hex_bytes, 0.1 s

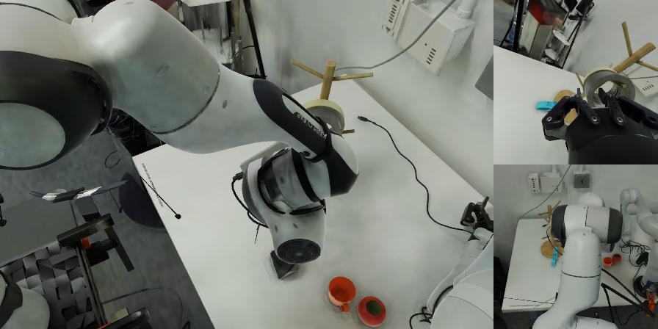R 124 671 595, 13 31 94, 78 -61 10, 46. Camera 865, 0 78 62, 100 0 0

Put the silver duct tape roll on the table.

7FD7FB7FC7F47FA805795
